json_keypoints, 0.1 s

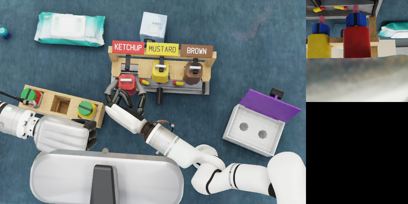R 430 100 155, 86 -2 -51, 3 100 2, 44, tips -19 92 124, -34 133 146, -32 81 87, -42 81 67, -56 83 55. L 257 154 294, -2 -45 -89, -44 -80 41, 47, tips -3 90 126, 12 135 147, 18 80 84, 35 78 77, 50 82 63. Camera 205 21 1124, 18 1 -98, 5 -100 0
{"right": {"points": [326.5, 102.3, 215.8, 429.2, 68.5, 154.6, 430.9, 132.3, 155.6], "thumb": [-19.3, 91.6, 124.4], "index": [-33.9, 133.1, 145.5], "middle": [-32.1, 80.6, 86.9], "ring": [-42.3, 81.1, 66.9], "little": [-56.3, 83.4, 54.5]}, "left": {"points": [259.2, 207.9, 401.1, 241.9, 126.8, 308.1, 271.8, 180.3, 280.2], "thumb": [-2.7, 89.6, 126.0], "index": [12.4, 134.9, 146.7], "middle": [18.2, 80.0, 84.2], "ring": [35.1, 78.5, 76.9], "little": [50.1, 82.4, 63.4]}}

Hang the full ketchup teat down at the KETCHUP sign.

{"right": {"points": [332.0, 105.7, 216.1, 435.0, 90.4, 155.5, 436.2, 110.4, 155.8], "thumb": [-19.4, 91.5, 124.6], "index": [-34.0, 132.4, 145.4]}, "left": {"points": [259.3, 207.9, 401.3, 240.6, 124.3, 309.6, 273.3, 182.9, 279.1], "thumb": [-2.8, 90.2, 125.3], "index": [12.5, 134.0, 146.6]}}
